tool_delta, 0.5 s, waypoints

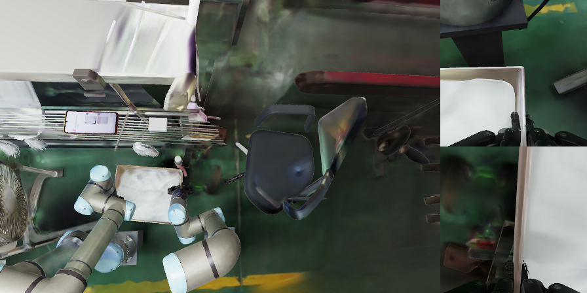R -49 1409 73, 1 89 46, -100 1 -1, 6. L -390 1401 -26, -6 90 -43, -99 0 14, 6. Camera 1800, 11 97 20, 99 -11 0

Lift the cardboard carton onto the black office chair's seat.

R374380442481502467494 L544328391515503466494
